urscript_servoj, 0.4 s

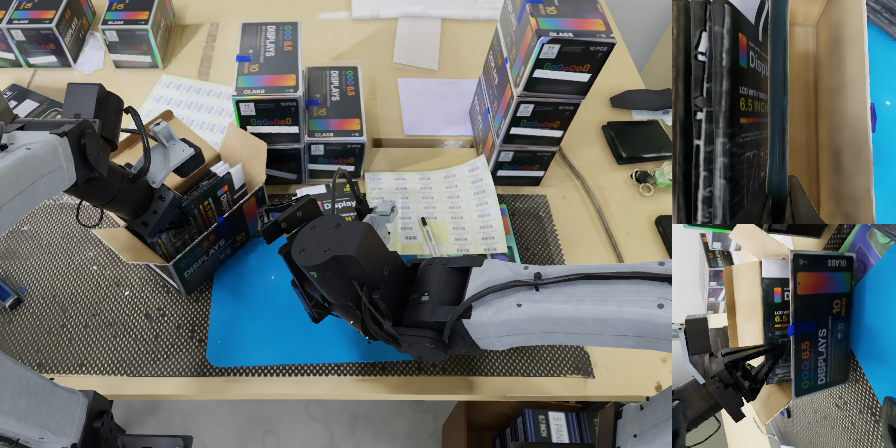R joints 71 90 56 2 28 100, 221 86 186, 69 56 -46, -29 -36 -88, 97. L joints 1 86 57 -44 22 34, 312 250 104, 28 -37 -89, -62 -77 12, 8. Camera -129 24 731, 57 0 -82, 2 -100 1
servoj([1.2383, 1.5650, 0.9761, 0.0424, 0.4840, 1.7470]) # right
rq_move(2) # right
servoj([0.0091, 1.4935, 0.9993, -0.7753, 0.3772, 0.5968]) # left
rq_move(235) # left

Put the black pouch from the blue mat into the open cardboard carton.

rq_move(0) # right
servoj([0.0040, 1.5021, 0.9329, -0.6869, 0.3856, 0.5954]) # left
rq_move(250) # left
